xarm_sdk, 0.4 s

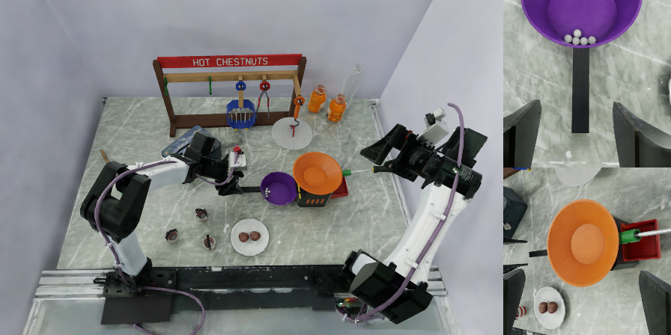R 247 -340 308, 80 28 -54, -6 -85 -52, 88. L 295 15 85, 1 -87 -49, -100 -1 0, 56. Camera -175 17 953, 52 -4 -85, -2 -100 3
right.set_servo_cartesian([246.8, -339.6, 307.7, -135.8, -41.5, -36.6])
right.set_gripper_position(840)
left.set_servo_cartesian([294.8, 14.7, 84.8, -179.8, -60.7, -89.3])
left.set_gripper_position(536)

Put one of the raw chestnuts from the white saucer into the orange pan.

right.set_servo_cartesian([246.8, -339.4, 307.8, -135.7, -41.5, -36.5])
right.set_gripper_position(846)
left.set_servo_cartesian([299.9, -16.3, 60.2, -177.5, -61.2, -90.6])
left.set_gripper_position(441)
